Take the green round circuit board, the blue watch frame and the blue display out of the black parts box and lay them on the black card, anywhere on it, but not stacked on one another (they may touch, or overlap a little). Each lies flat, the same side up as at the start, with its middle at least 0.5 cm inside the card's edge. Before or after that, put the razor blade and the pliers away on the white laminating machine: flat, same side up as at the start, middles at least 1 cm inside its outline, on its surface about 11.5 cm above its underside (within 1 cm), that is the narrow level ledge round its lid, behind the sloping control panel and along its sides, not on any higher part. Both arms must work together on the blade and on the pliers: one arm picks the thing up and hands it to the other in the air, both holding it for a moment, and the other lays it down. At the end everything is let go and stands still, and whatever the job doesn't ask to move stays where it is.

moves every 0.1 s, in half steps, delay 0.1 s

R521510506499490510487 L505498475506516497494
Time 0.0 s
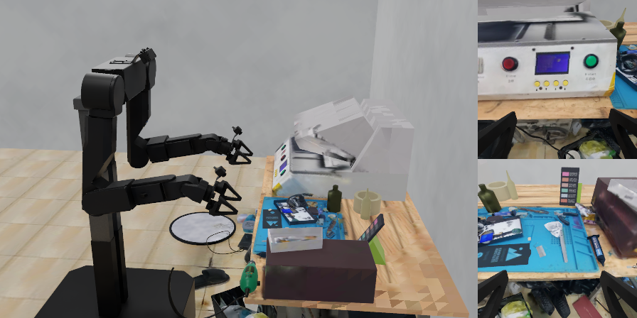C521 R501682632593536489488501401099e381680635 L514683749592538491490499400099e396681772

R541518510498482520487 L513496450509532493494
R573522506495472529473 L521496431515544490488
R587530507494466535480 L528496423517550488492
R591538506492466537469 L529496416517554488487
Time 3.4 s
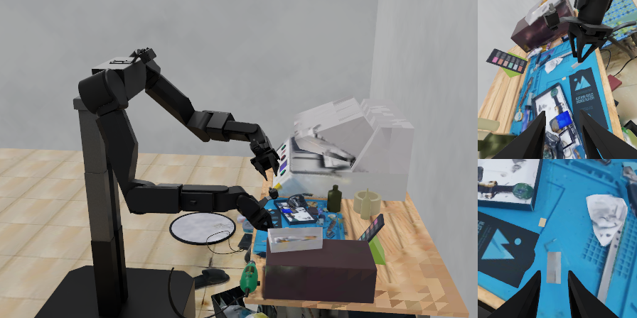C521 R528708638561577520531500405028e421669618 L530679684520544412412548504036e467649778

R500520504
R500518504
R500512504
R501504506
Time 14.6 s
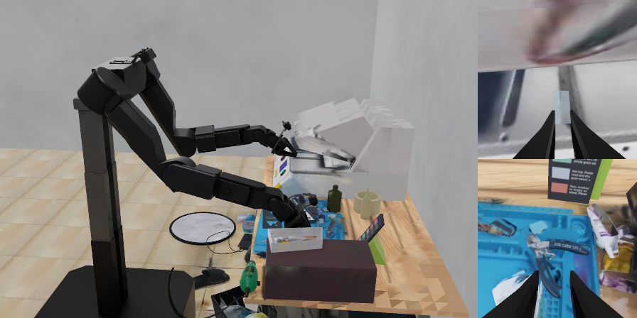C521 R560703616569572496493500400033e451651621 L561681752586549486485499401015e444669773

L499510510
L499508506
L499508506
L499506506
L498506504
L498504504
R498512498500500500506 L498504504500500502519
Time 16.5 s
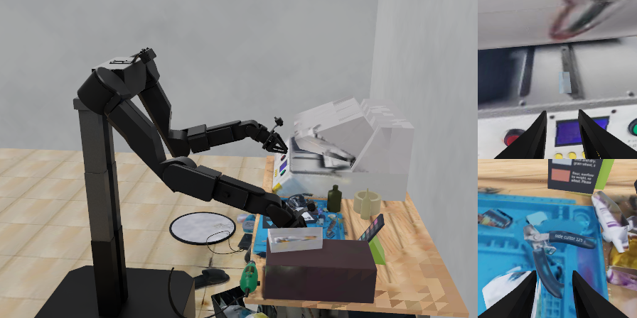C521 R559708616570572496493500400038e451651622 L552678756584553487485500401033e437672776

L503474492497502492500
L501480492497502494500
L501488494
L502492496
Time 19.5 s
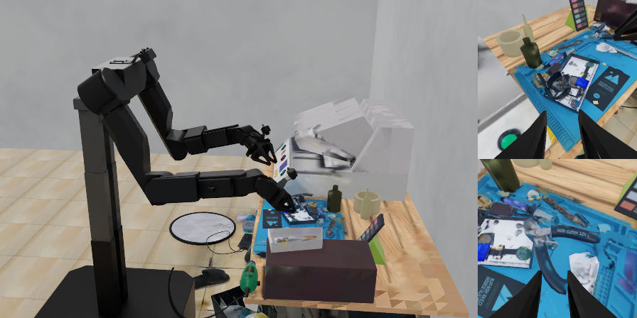C521 R545690642567570525534500406027e436663620 L533675709558549435425500433034e440671775

R459480545496452500490 L486538405502550504505
R460480541496452500490 L488544409505548506500
R462478542498452498490 L492542426507538505500
R470472539498452498490 L496536442505528506500
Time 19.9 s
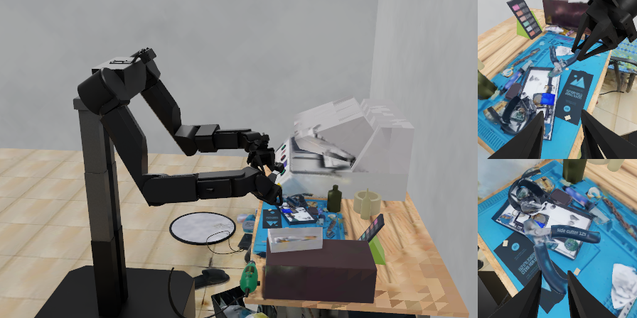C521 R536690654552572546564502423027e435661616 L529678691534548419408501461039e451665773

R479476528498462498490 L499530476507514505500
R484484516496472500490 L504526498507502505500
R492490499498486500490 L503516506
R504490483 L501516506
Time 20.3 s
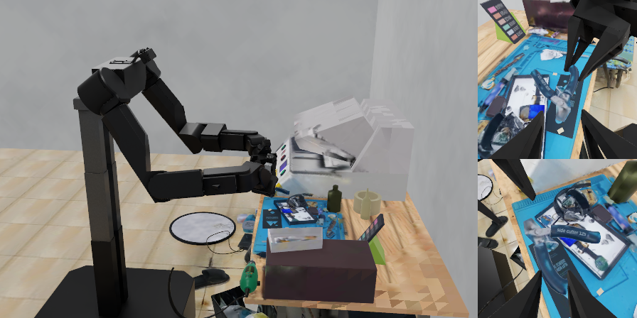C521 R528687666535572560585501448027e440657615 L529681683523549416404500474039e458661769

R508492477 L500514504
R508490479 L500514504
R508490479 L500512504
R508490479 L500508504
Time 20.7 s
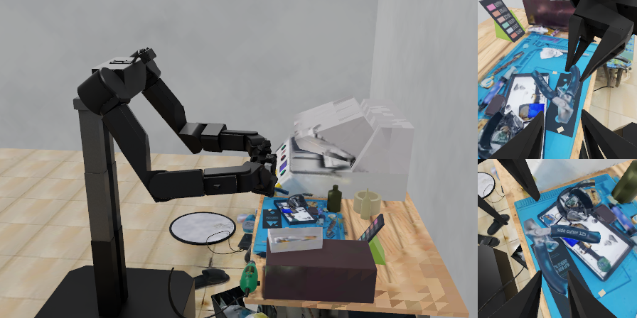C521 R528687666534573560586501449027e440657615 L528682683523549416404500474039e458661769

R506490483 L502504502
R503494492
hold
hold
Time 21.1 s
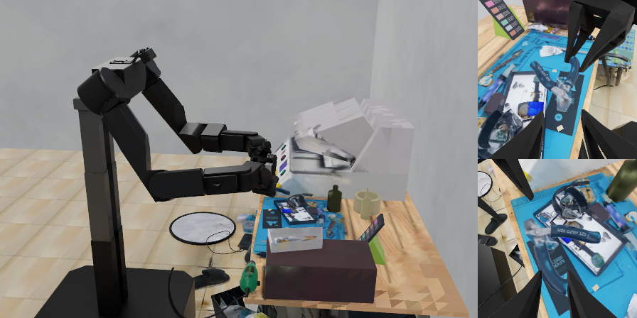C521 R529686664535573559585500448027e440656614 L528683684523550417404499473039e458661769

hold
L502510484504502498500
L500522468508502497500
L499522458
L499518454
L501512476
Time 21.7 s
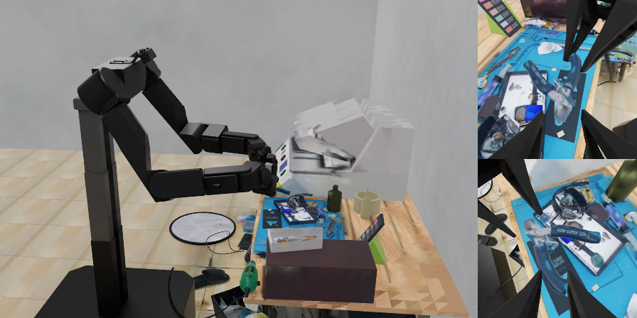C521 R529686663535573559585500448027e440656613 L529687679523553418403502474039e460660766

L499504492
hold
hold
L500498498498500502468
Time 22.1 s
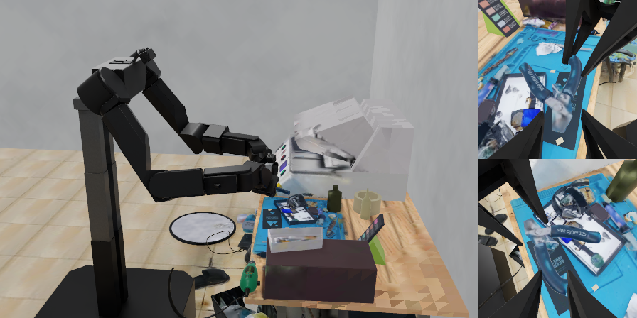C521 R529686663535573559585500448027e441656613 L529688677522553419403502475039e461660764

L500498498498500502468
L500498498498500500482
L500496498498500500490
L500498498500500500490
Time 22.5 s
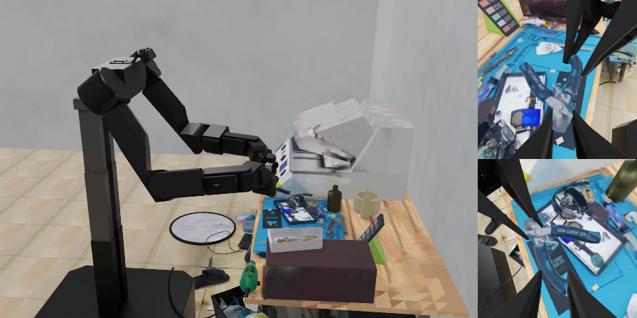C521 R529686663535573559586500448027e440656613 L529688677522554419403502475019e461660764

L500498498500500500490
L500498496
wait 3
R500500502500500500518
R500500502500500500518
R500500502500500500516
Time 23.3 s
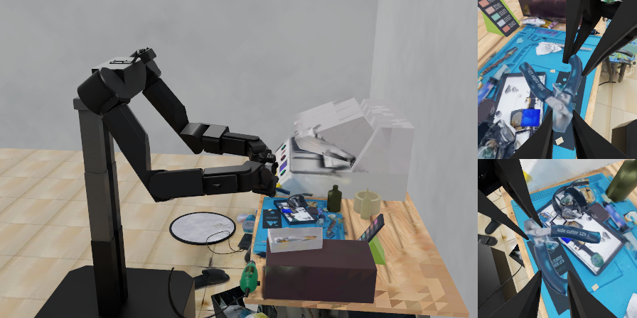C521 R529686663535573559586500448034e440656613 L529688677522553418403501475019e461660764

hold
L503500506
L503500506
L501500506
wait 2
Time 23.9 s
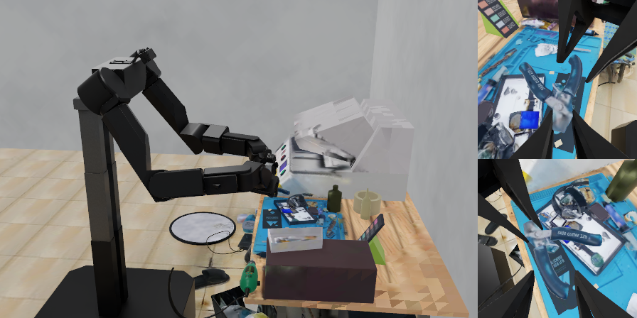C521 R529686663535573559585500448043e440656613 L529688676522553418403501475019e461660763

R493488491
R486474479
R484468468 L503492528500488500490
R484470462 L506482552498476500490
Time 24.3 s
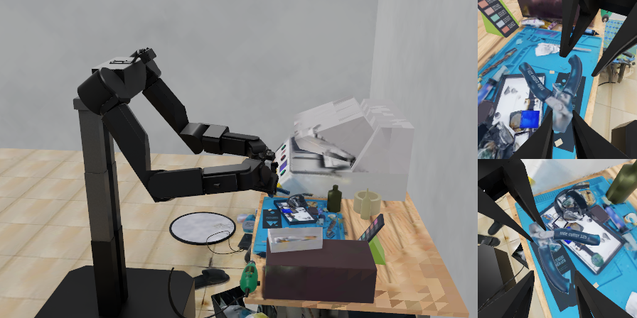C521 R528682662535572560586501449043e440655612 L530688677523554419404501473019e459660764

R497496488494514505500 L503468580496464496490
R511520511491526511500 L501466597498456498490
R517538542490534515500 L503452598495454494490
R524542568490540519500 L509444598495452492490
